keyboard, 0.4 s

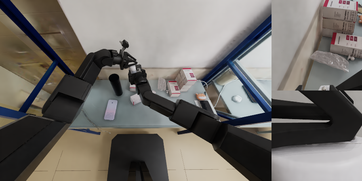R -8 422 405, -31 11 95, 95 0 31, 60. L -3 361 417, 90 37 24, 26 0 -96, 23. Base. Camera 627, 0 86 51, 100 0 0

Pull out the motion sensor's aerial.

R> d2 f1 w1 x40 L> d10 r2 s2 e1 l1 x23
